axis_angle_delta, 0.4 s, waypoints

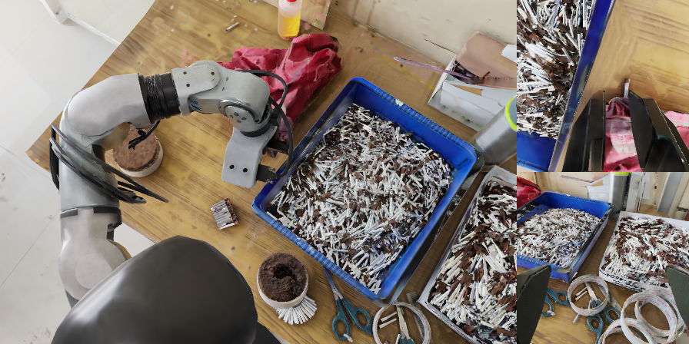R 176 -261 218, 85 45 -26, 46 -89 -1, 82. L 298 153 96, 10 -12 -99, -44 89 -15, 17. Camera 102 -44 756, 23 26 -94, 71 -70 -2

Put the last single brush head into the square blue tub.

right position: 0.0 0.0 0.0
left position: 2.0 2.7 -5.9; rotation: -0.94 0.21 -0.26 2.1; gripper: 1.7
